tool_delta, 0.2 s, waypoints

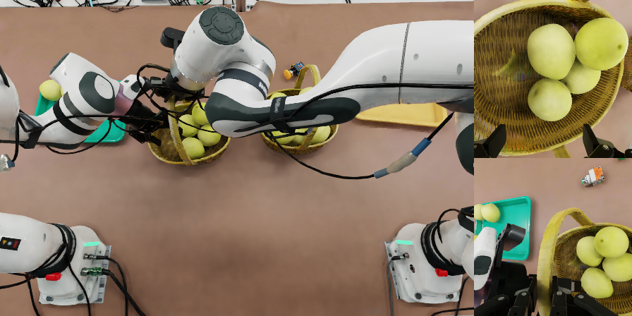R -181 660 415, -44 88 18, 90 44 6, 20. L -211 821 373, 55 82 -15, 83 -52 19, 88. Camera 938, -1 94 35, 100 1 0

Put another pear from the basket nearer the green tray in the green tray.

R497505504499499499480 L506502515498502502501
